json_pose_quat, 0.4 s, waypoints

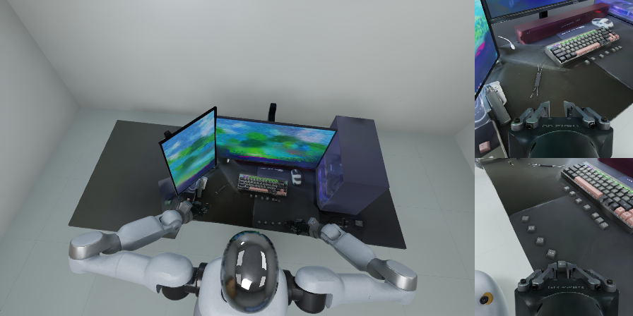R 394 -252 23, 38 60 -70, 84 -54 0, 16. L 434 205 121, 61 -47 -64, -60 -80 1, 25. Camera -105 38 1426, 55 2 -83, 8 -100 3
{"right": {"position": [0.394, -0.252, 0.023], "rotation": [0.184, -0.809, -0.444, -0.338], "gripper": 0.016}, "left": {"position": [0.434, 0.205, 0.121], "rotation": [0.138, 0.859, -0.287, 0.401], "gripper": 0.025}}

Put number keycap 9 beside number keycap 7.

{"right": {"position": [0.390, -0.255, 0.012], "rotation": [0.183, -0.810, -0.444, -0.336], "gripper": 0.008}, "left": {"gripper": 0.026}}
